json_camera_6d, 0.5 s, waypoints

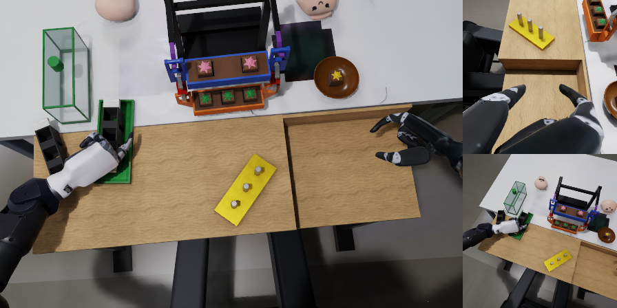R 285 -21 872, -74 26 63, -12 -96 25, 41, tips -4 91 169, -5 150 186, -15 93 120, -33 96 122, -55 97 120. L -269 -38 995, 0 -73 68, 99 -12 -12, 70, tips -2 96 161, -2 188 162, 8 104 106, 27 105 107, 46 109 109. Camera 1014, 0 -23 -97
{"right": {"position": [0.285, -0.021, 0.872], "rotation": [-0.667, -0.110, -0.737, -0.121, -0.960, 0.252], "gripper": 0.041, "thumb": [-0.004, 0.091, 0.169], "index": [-0.005, 0.150, 0.186], "middle": [-0.015, 0.093, 0.120], "ring": [-0.033, 0.096, 0.122], "little": [-0.055, 0.097, 0.120]}, "left": {"position": [-0.269, -0.038, 0.995], "rotation": [-0.171, -0.668, -0.724, 0.985, -0.118, -0.124], "gripper": 0.070, "thumb": [-0.002, 0.096, 0.161], "index": [-0.002, 0.188, 0.162], "middle": [0.008, 0.104, 0.106], "ring": [0.027, 0.105, 0.107], "little": [0.046, 0.109, 0.109]}}

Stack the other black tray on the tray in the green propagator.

{"right": {"position": [0.285, -0.022, 0.871], "rotation": [-0.668, -0.125, -0.734, -0.110, -0.958, 0.263], "gripper": 0.046, "thumb": [-0.004, 0.092, 0.169], "index": [-0.005, 0.149, 0.186], "middle": [-0.015, 0.093, 0.120], "ring": [-0.033, 0.096, 0.122], "little": [-0.055, 0.097, 0.120]}, "left": {"position": [-0.309, -0.016, 0.959], "rotation": [-0.207, -0.654, -0.727, 0.974, -0.211, -0.086], "gripper": 0.077, "thumb": [-0.002, 0.096, 0.161], "index": [-0.002, 0.188, 0.162], "middle": [0.008, 0.104, 0.106], "ring": [0.027, 0.105, 0.107], "little": [0.046, 0.109, 0.109]}}
